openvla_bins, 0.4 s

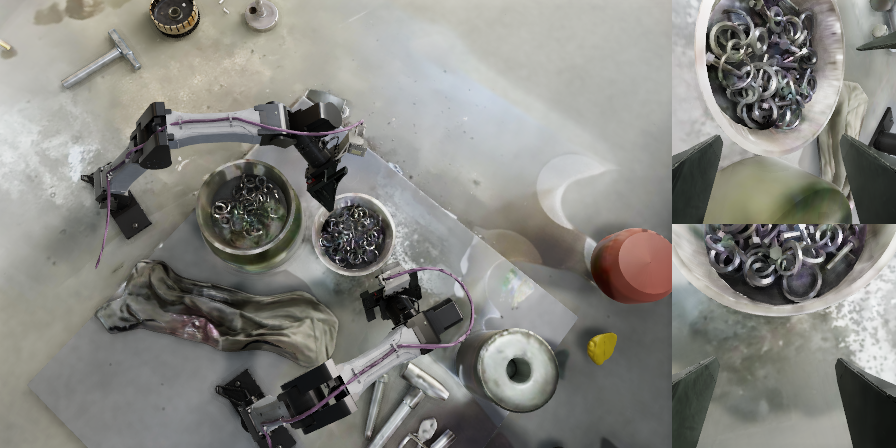R 105 148 1163, -39 -60 70, 90 -41 15, 87. L -11 -66 1161, 58 69 43, -1 54 -84, 87. Camera 1242, 1 -23 -97

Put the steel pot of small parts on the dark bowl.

128 127 128 127 129 127 255 128 128 128 128 128 128 255
